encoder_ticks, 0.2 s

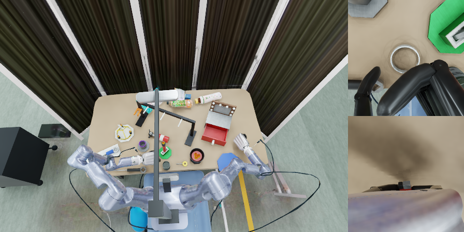R joints 32 -106 -114 -39 5 95 4, 361 -544 34, 28 -38 -88, 78 62 -2, 18, tips -9 95 125, -24 106 148, -27 73 96, -43 81 86, -57 79 69. L joints -52 -72 6 -102 111 43 46, 261 102 59, 0 0 -100, -1 -100 0, 75, tips 27 71 139, 43 134 148, 37 72 85, 53 78 76, 67 77 62. Camera -114 -38 1331, 48 -2 -88, -6 -100 -1
2407,844,748,1601,2101,3126,2092,18,-9,95,125,-24,106,148,-27,73,96,-43,81,86,-57,79,69,1460,1228,2121,891,3317,2534,2571,75,27,71,139,43,134,148,37,72,85,53,78,76,67,77,62

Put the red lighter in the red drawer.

2549,860,705,1386,2038,3253,2210,0,-9,95,125,-24,106,148,-27,73,96,-43,81,86,-57,79,69,1460,1228,2121,891,3317,2534,2571,74,27,71,139,43,134,148,37,72,85,53,78,76,67,77,62
